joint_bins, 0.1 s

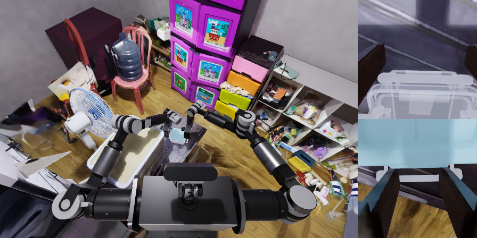R joints -11 108 -7 -32 87 79 -26, 551 -45 86, 0 0 -100, 97 -23 0, 29. L joints -11 111 67 -50 -157 53 -118, 584 108 42, 0 0 -100, 98 -21 0, 59. Camera -146 41 1333, 56 -1 -83, 0 -100 1

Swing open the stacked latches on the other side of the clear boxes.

128 128 128 128 128 128 128 0 129 128 131 129 126 127 129 180
